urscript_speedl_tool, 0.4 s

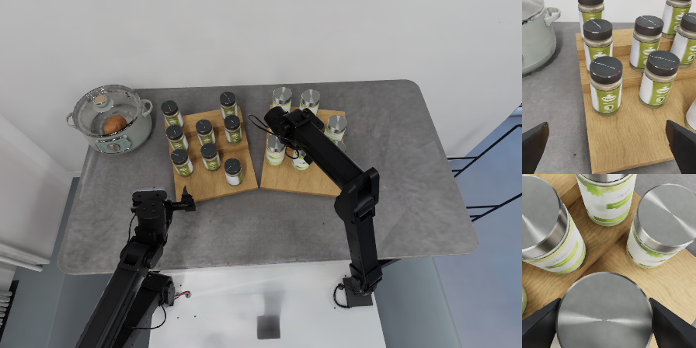R 150 823 531, 42 84 35, 61 3 -79, 65. L -267 787 354, -4 45 89, 100 -1 5, 88. Camera 976, 0 89 46, 100 0 0

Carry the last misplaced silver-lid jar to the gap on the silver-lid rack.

speedl(in_tool([0.004, -0.005, 0.050, -0.01, 0.01, 0.00]), a=5) # right
rq_move(185) # right
speedl(in_tool([0.000, 0.000, 0.000, 0.00, 0.00, 0.00]), a=5) # left
rq_move(0) # left
